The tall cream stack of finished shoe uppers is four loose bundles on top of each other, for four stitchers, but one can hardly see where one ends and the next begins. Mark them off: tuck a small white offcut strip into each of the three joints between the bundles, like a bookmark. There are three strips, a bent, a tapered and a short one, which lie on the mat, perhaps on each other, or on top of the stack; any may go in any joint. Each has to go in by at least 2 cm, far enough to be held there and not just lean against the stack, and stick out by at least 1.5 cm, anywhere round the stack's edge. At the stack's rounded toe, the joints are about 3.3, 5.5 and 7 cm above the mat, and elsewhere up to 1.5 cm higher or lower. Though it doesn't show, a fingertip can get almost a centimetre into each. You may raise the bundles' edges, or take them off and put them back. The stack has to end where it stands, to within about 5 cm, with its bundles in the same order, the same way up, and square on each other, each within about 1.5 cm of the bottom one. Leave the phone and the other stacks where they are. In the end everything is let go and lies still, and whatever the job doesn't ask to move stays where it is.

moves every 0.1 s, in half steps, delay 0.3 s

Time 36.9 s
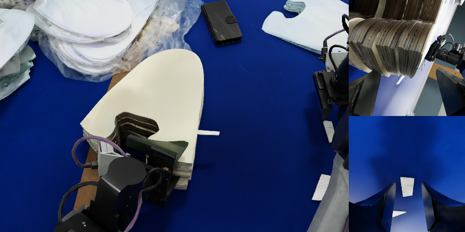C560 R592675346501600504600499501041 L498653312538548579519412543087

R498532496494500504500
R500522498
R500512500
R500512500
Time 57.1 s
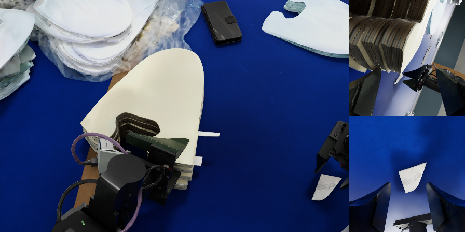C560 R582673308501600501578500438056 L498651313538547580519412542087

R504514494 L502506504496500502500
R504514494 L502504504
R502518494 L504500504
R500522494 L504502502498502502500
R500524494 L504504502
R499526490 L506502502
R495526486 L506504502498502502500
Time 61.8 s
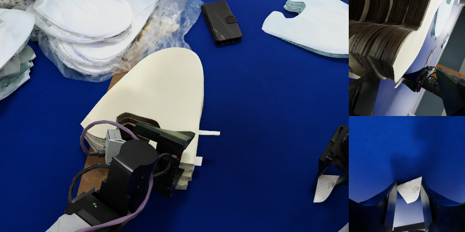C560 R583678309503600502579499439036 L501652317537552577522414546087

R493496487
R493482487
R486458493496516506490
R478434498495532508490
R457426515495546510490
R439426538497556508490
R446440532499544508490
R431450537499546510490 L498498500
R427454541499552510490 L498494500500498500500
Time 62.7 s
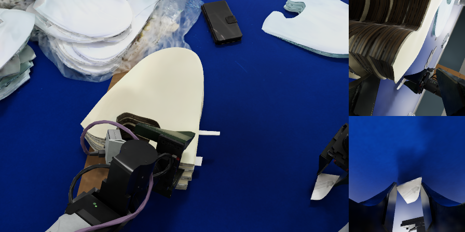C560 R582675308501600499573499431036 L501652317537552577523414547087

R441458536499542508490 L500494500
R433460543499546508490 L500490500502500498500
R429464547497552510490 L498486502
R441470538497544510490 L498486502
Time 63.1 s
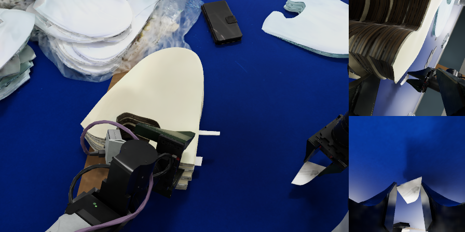C560 R574672314499600497557498418036 L501652317537552577523414547087

R433474541495546512490 L500482500504500496500
R429480541491552511490 L500478500506500496500
R439480534491544511490 L500478500506500496500
R431478539491546511490 L500476500506500496500
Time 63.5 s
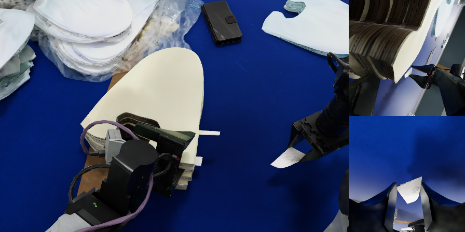C560 R564669321497600498540500408036 L501652317537552577522414546087

R429478541491552511490 L500474500506500494500
R441480534491542509490 L500476500506500496500
R431480535491544511490 L500474500506500496500
R433478535489548511490 L500476498506500496500
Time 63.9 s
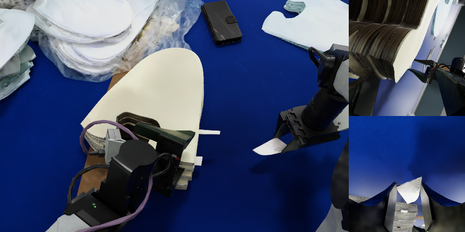C560 R557669327494600497521498402036 L501651317537551578522414546087

R440478532491544509490 L498476500506498496500
R442478528489540509490 L498474500506498494500
R448480522489538509490 L498476502506498496500
R452482521489536509490 L498476502506498496500
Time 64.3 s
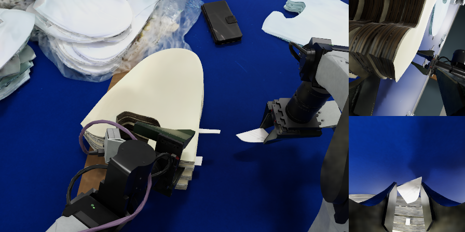C560 R548668333492600496503496400036 L501650317538549578521413545087

R457482515489532509490 L498476502506498496500
R463480511491528509490 L498476502506498496500
R467480510493520508490 L498476502506498496500
R468480506493514508490 L498478502506498496500
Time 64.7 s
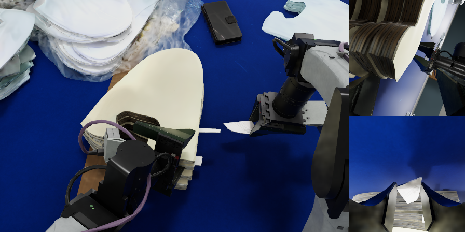C560 R542668338490599495488494401036 L501649317538549579521413544087

R466480506493508508490 L498480502506498496500
R466482504493506508490 L498482502504498496500
R470482502495506508490 L498490502
R476482500496506506490 L498494502
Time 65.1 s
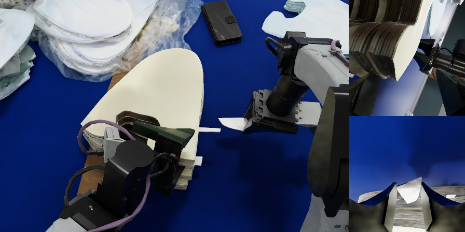C560 R539668339489599495481493402036 L501648317538547579520412543087

R480482499496506506490 L498496502
R484482499496504506490 L500496502
R484482499496504506490 L500496502
R484482499496504506490 L500496502
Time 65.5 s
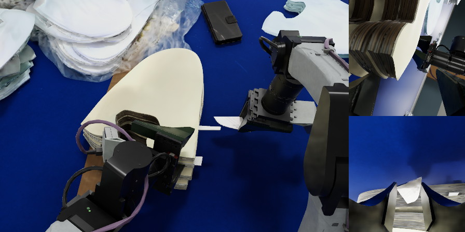C560 R537668340488599495480492402036 L501647317538546580519411542087

R484482499496504506490 L500496502
R486484497496502506490
R492490493496502504490
R496496494
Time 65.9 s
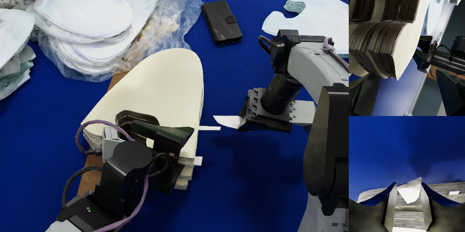C560 R536668340488599495479492402036 L501647317538546580519411542087

R498500496
hold
hold
hold
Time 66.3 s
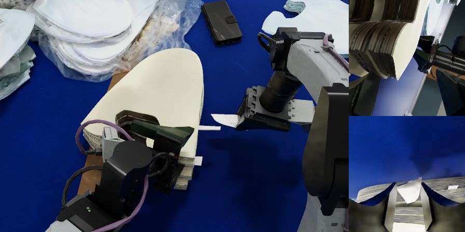C560 R535666340486599493478490403036 L501647317538546580519411542087

L502496500
L502492500504500498500
L500488500
L500488500
L500492500
hold
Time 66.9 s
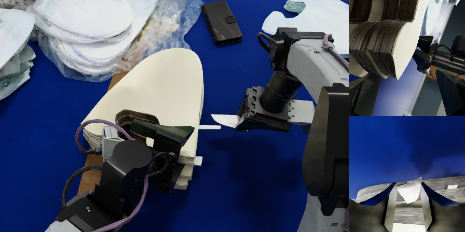C560 R535666340486599493478490403036 L501646317538546580518411542087

L498504500
L498506498
L498506498
L498506500
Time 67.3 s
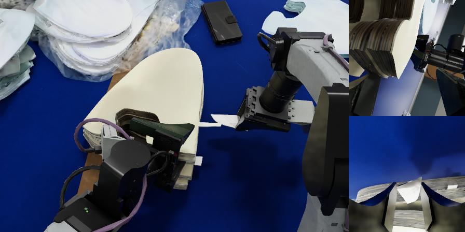C560 R535666340486599493478490403036 L501644317539543581517410540087

L498506500
L498504500
L498504500
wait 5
R492500505
R481500509504500500490
R469500512
R463500515506502500490
R459498517508504501490
R458498521508506501490
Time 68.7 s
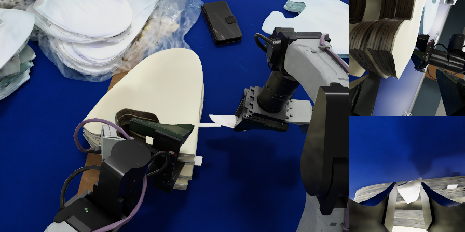C560 R534666340486599492479489403036 L501644317539544581518410540087

R456498521508506501490
R457496519508508501490
R461496519508508501490
R467496520508508501490
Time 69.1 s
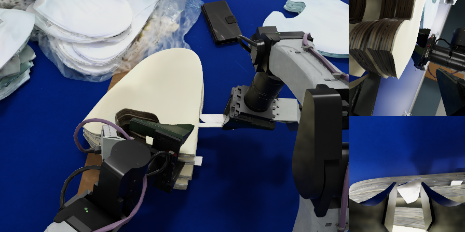C560 R527666341486599494481491402036 L501644317539544581518410540087

R477494518508506501490
R481496517508506501490
R485496515508504501490 L500508498
R489496513508504501490 L500514498498500502500
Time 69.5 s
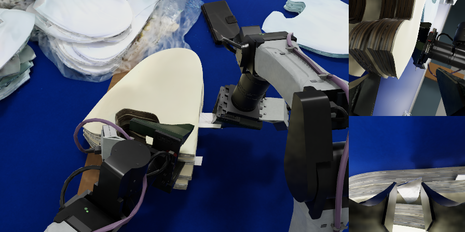C560 R520666342487599496480493402036 L501644317538544581518410540087

R493496514506504500490 L500522500496500504500
R495496512506504500490 L500528500494500504500
R495496512506504500490 L500530500494500506500
R497496512506502500490 L500528498494500504500
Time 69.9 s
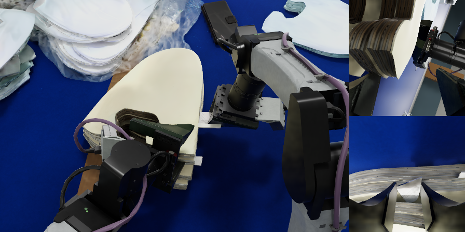C560 R518666342486599497479494402036 L501644317538544581518410541087

R497496512506502500490 L500520500
R497496510506502500490 L498520498496500504500
R499496508 L498522496494500504500
R500496506 L498520496496500504500
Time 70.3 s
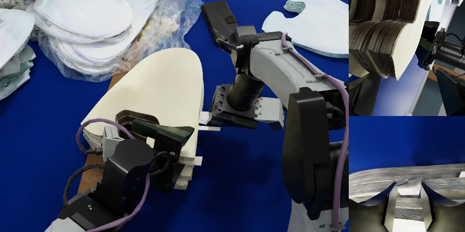C560 R518666342486599497478494403036 L501647317537547580520412543087

R502498502 L496524494494500504500
L496528494492500505500
R502498498 L496528494492500505500
R504498496 L496526494492500505500
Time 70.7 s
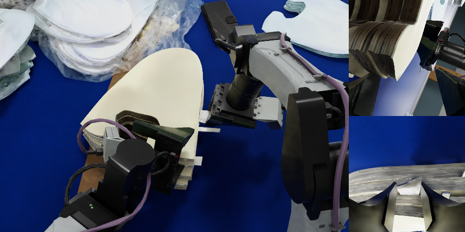C560 R517666343486599498478495403036 L501648317537549579520413544087

R503498492 L496522494494500504500
R503498492 L496520494494500504500
R503498492 L496520494494500504500
R503498492498500500514 L496520494494500504500
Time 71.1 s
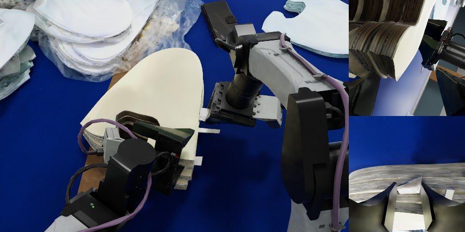C560 R517666345486599500477497403036 L501650317537550579521413545087

R503498492498500500510 L496518494496500504500
R502498494498498500509 L496518494
R502498494 L496516494
R502500494 L496514494
R502500494 L498508496
R502500494 L500504498
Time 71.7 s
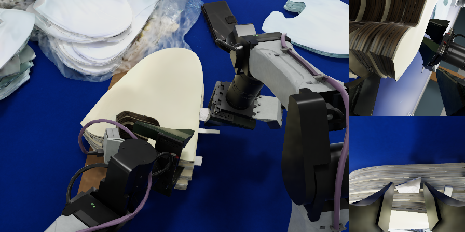C560 R517666344486599501477497403046 L501650317536551578521414546087

R502500494
R500500494
R500500496
hold
hold
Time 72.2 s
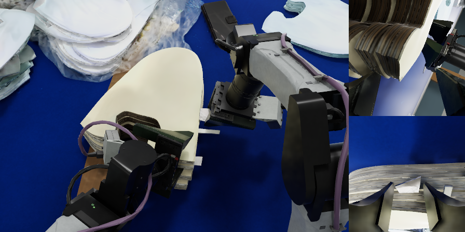C560 R517666344486599501478497403046 L500652317536552578522414547087

hold
hold
R506486500502500500504 L497510492498502502500
R512474503506500500500 L491518485
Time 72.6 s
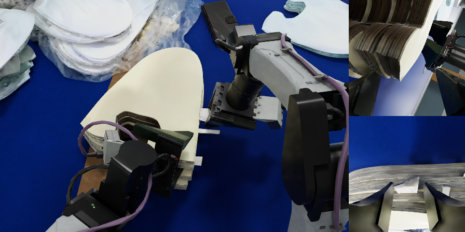C560 R517666344486599500478497402046 L500652317536552578522415547087

R532466500508500501500 L489512481500502500500
R550460502508500501500 L487504481502502498500
R575466495 L489498481502502498500
R585474488 L493486487504502496500
R567482489 L497482492506502496500
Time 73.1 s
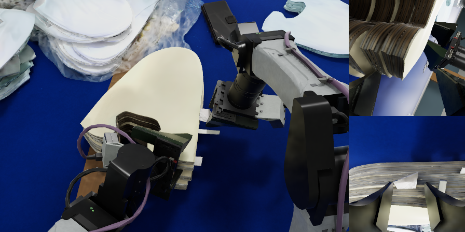C560 R519663343486599502479499402049 L499653315536552578522414547086

R554470474500496500538 L497482492506502494500
R545456463498496500538 L495486490506502494500
R539454463498496500523 L497486492506502496500
R537448454 L497482492508502495500
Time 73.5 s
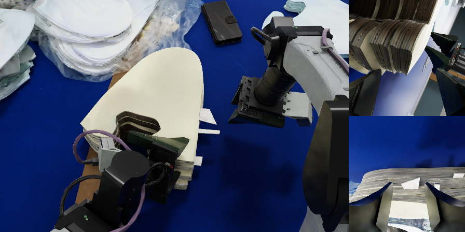C560 R531659342486599503477500403057 L498652313536550579521413545086

R534444450 L497480492508502495500
R523456463 L497482492506502494500
R516460467502500500500 L498456496515502491500
R508466472 L500434496521502485500
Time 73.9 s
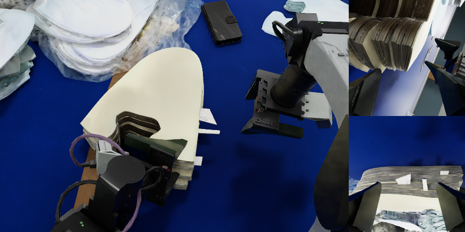C560 R537651336486599502479499402086 L497651312537547580519412543086

R507476480 L498416494525502482500
R507488488 L497408492527502482500
R506498496 L492414497515506491500
R506502500 L490416505504510500500
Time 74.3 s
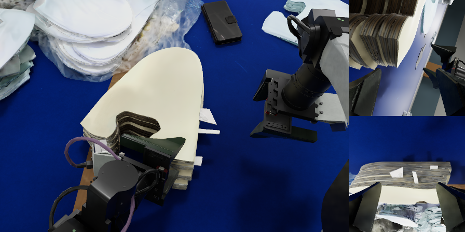C560 R539644331487599503480500402086 L497645311539539583514408536086

R506502502 L486414529498516506500
R506502502 L481414545497520508500
R506502504 L487442543495524510500
R504502504 L493462544493528510500
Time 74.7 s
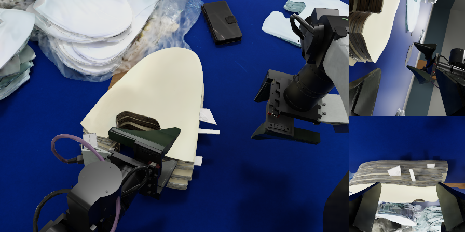C560 R539643330486599503480500402086 L495633312541530586509405529086

L495466548498532506500
L488460559500530504500
L487456565504530504500
L489454567508530505500
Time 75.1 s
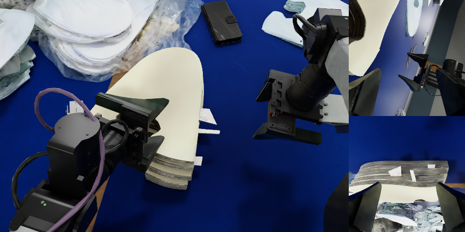C560 R540643330486599503479500402086 L489628323541539583514408536086

L487460567508530505500
L485468569506528504500
L483474571506528504500
L483478571506528504500
